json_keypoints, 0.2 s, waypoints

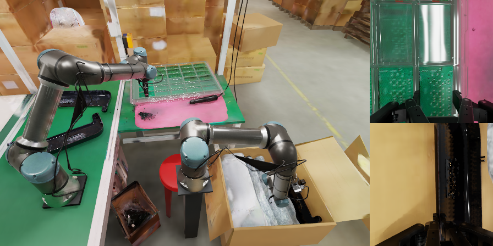R 83 -1065 369, -3 -56 -83, 6 83 -56, 7. L 669 -72 833, 0 0 -100, -100 -7 0, 59. Camera -503 -207 1670, 71 -8 -70, -11 -99 0
{"right": {"points": [86.4, -998.0, 468.1, 81.9, -1076.0, 376.1, 83.5, -1054.0, 361.2]}, "left": {"points": [669.7, -72.0, 953.2, 629.6, -74.8, 833.3, 708.9, -69.2, 833.1]}}

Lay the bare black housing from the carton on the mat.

{"right": {"points": [87.3, -996.7, 498.8, 82.3, -1072.1, 405.1, 83.4, -1055.5, 393.8]}, "left": {"points": [669.4, -71.8, 966.3, 649.7, -73.3, 846.3, 688.6, -70.5, 846.2]}}
